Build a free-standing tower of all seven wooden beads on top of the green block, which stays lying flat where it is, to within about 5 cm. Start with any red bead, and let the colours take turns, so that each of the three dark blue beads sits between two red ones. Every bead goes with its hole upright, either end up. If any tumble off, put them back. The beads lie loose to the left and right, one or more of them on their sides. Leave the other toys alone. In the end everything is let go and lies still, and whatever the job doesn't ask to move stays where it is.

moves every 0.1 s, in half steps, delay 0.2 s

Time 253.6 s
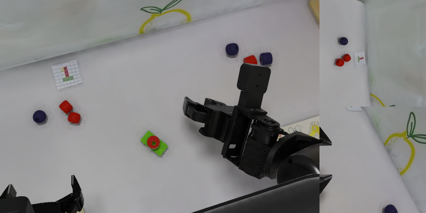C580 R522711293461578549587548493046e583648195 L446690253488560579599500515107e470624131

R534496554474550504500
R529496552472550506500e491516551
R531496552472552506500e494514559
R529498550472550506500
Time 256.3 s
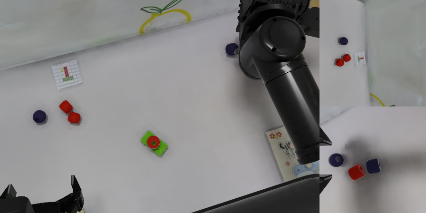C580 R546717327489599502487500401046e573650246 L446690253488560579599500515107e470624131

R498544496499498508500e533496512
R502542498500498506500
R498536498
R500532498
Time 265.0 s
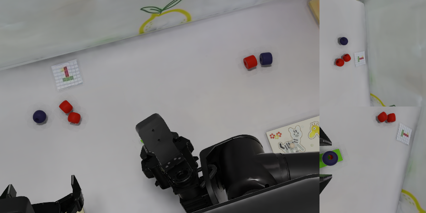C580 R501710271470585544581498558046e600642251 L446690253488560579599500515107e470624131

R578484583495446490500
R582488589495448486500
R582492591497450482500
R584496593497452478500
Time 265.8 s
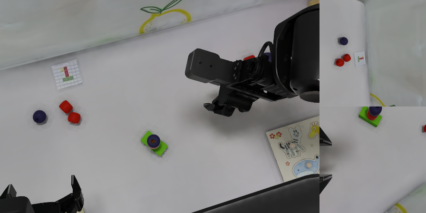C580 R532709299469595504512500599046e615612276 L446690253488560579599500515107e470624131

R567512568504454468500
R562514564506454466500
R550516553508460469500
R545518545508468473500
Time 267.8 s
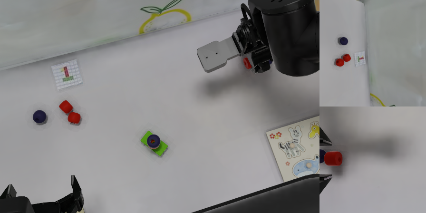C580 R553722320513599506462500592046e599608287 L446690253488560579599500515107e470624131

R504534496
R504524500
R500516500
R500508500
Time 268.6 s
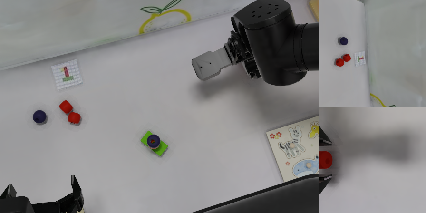C580 R554730320516598507462500592046e594613287 L446690253488560579599500515107e470624131

R500500500500500500460
R500500500500500500464
R500500500500500500472
R500500500500500500472
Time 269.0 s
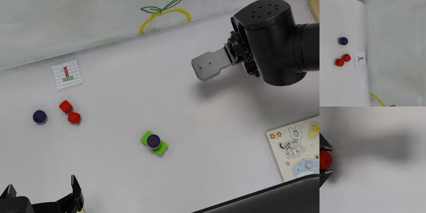C580 R554730319516598507462500592028e594613287 L446690253488560579599500515107e470624131

R500500500500500500472
R500488500
R500474500
R496450498498514504490
R489436493499526508490
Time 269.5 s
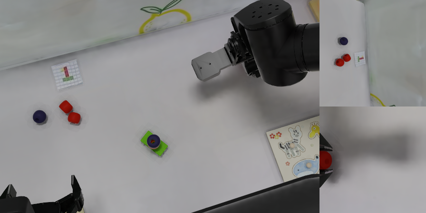C580 R554729319516598507462500592028e595612287 L446690253488560579599500515107e470624131

R473438484497540516490
R458450473496550524490
R447460457496552532490
R438466448498550536490
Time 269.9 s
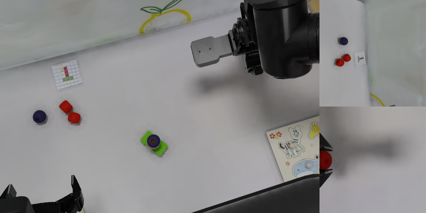C580 R550716316507600502488499599028e602611285 L446690253488560579599500515107e470624131

R432470436501544542490
R425474431503540546490
R427480425505536548490
R425484425509532549490e551558396
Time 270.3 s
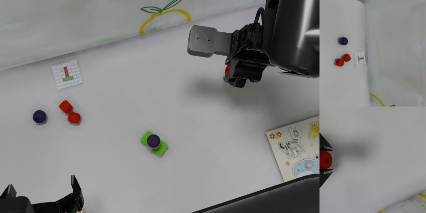C580 R536710306479598507521498598028e611619273 L446690253488560579599500515107e470624131

R429490424513528549490e549548391
R431496420515524551490
R437502422517520551490
R441506424519516549490
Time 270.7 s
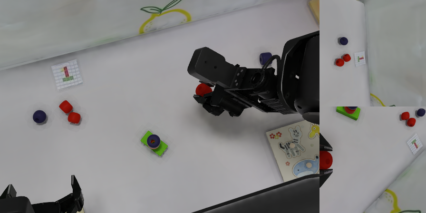C580 R519706294448581526541498591028e620628255 L446690253488560579599500515107e470624131

R447512425521514549490
R449514431523512549490
R458520437523508547490
R460520444523506545490
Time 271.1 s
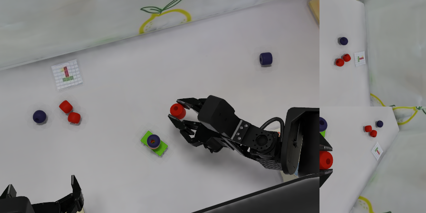C580 R508704284428555543551498586028e621634240 L446690253488560579599500515107e470624131

R465524454518506535490
R467524462516504529490e421548451
R474520474511502517490e438534466
R481522479502502506490
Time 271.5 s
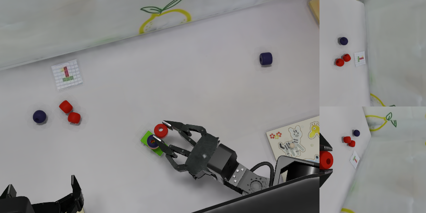C580 R499706274418519554555500584028e610644227 L446690253488560579599500515107e470624131

R489508493
R496502498
hold
hold
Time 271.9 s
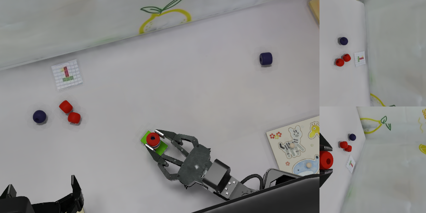C580 R497709272418517555556500583028e603648223 L446690253488560579599500515107e470624131

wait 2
R498504500
R496510502
R496508502
R498508500
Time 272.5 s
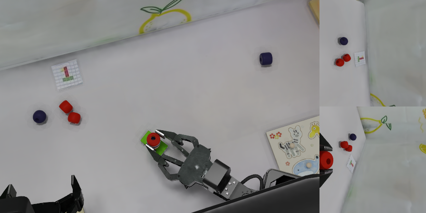C580 R497710272418517555556500583028e602648223 L446690253488560579599500515107e470624131

R498510500
R498508500
hold
hold
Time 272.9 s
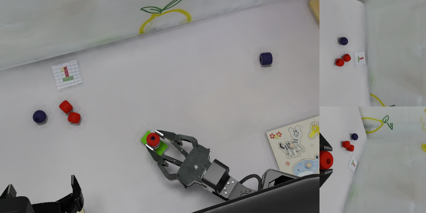C580 R496712272418517555556500583028e600649223 L446690253488560579599500515107e470624131

hold
R498498498502498500519
R500498500502498500519
R500500500500500500517
R502502500500500500506
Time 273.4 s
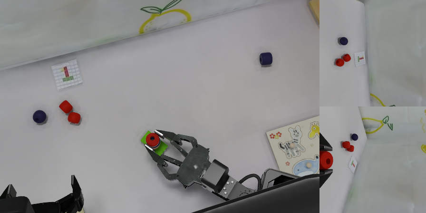C580 R496711272418517555555500583035e600649223 L446690253488560579599500515107e470624131

hold
hold
hold
hold
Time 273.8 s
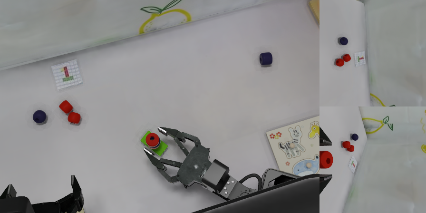C580 R496712272418517555555500583046e602648223 L446690253488560579599500515107e470624131

R508490493
R515484489
R537478486498498494500
R551470485497496488500
R565476508492488470500
R568486530489482455500
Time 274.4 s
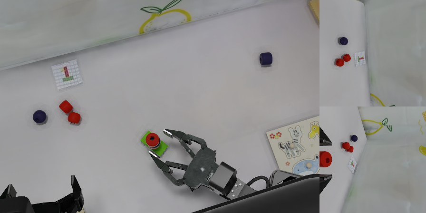C580 R502707270418520553554498584046e611643225 L446690253488560579599500515107e470624131

R576482557491478449500
R579482569491476449500
R586486587491476449500
R588488594491476449500e530436566
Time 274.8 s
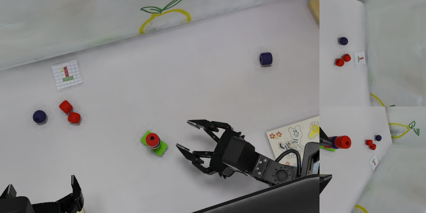C580 R518707277424554537538491592046e627629236 L446690253488560579599500515107e470624131

R591492604493478448500e512454561
R593494608493478448500
R591500608492478446500
R589502610494478446500
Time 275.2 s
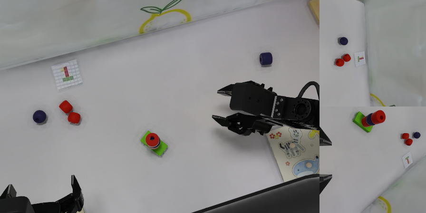C580 R537708294446582517516490598046e631619250 L446690253488560579599500515107e470624131

R581510599493478448500
R576514595491480449500
R563518578493482454500
R552520567495484460500
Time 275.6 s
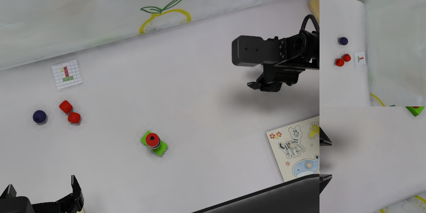C580 R555711312479598503497496600046e625617263 L446690253488560579599500515107e470624131

R539520542496490476500
R524516528499496490500
R515510513
R504504504
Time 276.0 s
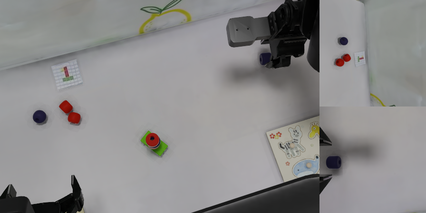C580 R563714321496600500489500599046e617617271 L446690253488560579599500515107e470624131

hold
hold
R498508502
R498516502502500496500
R500530502501500490500
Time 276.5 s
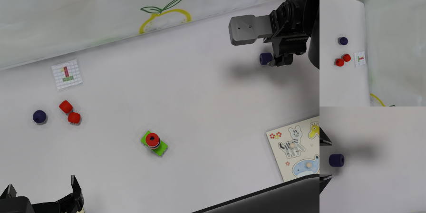C580 R564715321497600500488500599046e616617272 L446690253488560579599500515107e470624131

R500540500501500486500
R500542500501500486500
R500542500501500488500
R502536500501502492500
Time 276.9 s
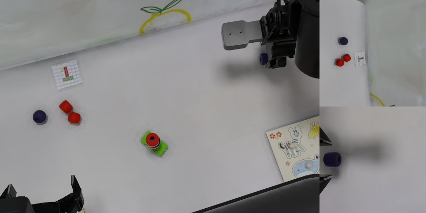C580 R564722322504600501488500599046e612620273 L446690253488560579599500515107e470624131

R502532500
R504524500
R502516498
R502508498
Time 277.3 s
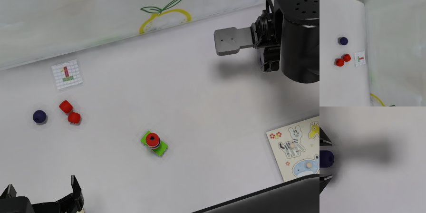C580 R564729322509600501489500599046e606624273 L446690253488560579599500515107e470624131

R500504498
hold
hold
hold
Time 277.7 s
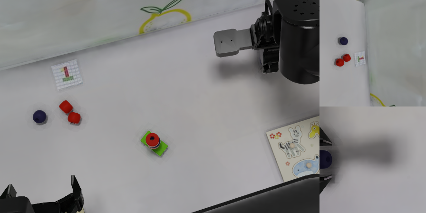C580 R564729322509600501489500599046e606625273 L446690253488560579599500515107e470624131

hold
R502502500500500500460
R500500500500500500460
R500500500500500500464
R500500500500500500471
R500500500500500500471
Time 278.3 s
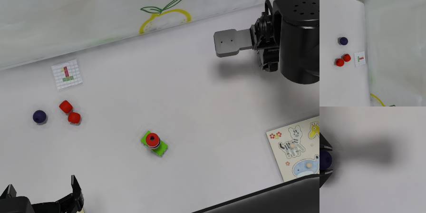C580 R564730322509600501489500599029e606625273 L446690253488560579599500515107e470624131

R500500500500500500471
R500488500
R500476500
R492444495499504508490
R481420487499506514490
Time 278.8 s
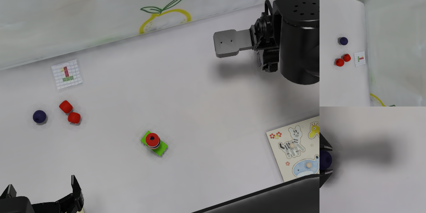C580 R563728321509600501489500599029e608623273 L446690253488560579599500515107e470624131

R448418467500510530490
R420428443499512542490
R409446426497512548490
R407454424497510550490
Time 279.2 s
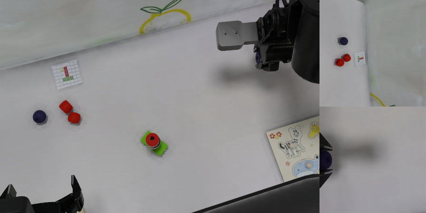C580 R553713314489599500495499600029e616620269 L446690253488560579599500515107e470624131

R405464420497508552490
R407470422500506554490e533526426
R413480422500506554490e527528422
R417486421498506556490
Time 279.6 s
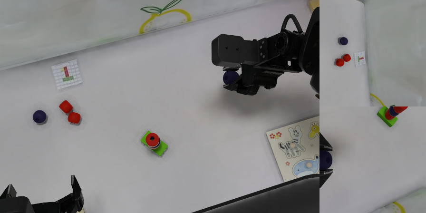C580 R533704300453588502501498600029e624623258 L446690253488560579599500515107e470624131

R423490427498504556490
R432498434500504554490
R440504440500504554490
R442506444500502554490
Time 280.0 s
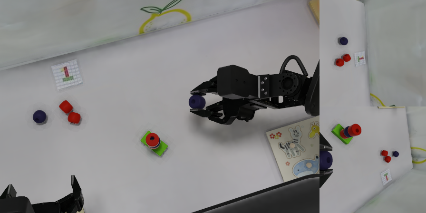C580 R515700287421561504504499600029e625629244 L446690253488560579599500515107e470624131

R451512451501502552490
R453512455501502550490
R461518462501502542490
R462518466500502534490
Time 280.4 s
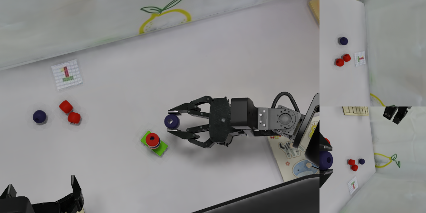C580 R504700277403525506506499600029e616639235 L446690253488560579599500515107e470624131

R470518476499500518490
R475516484501500508490
R488506495e477510491
R494502496
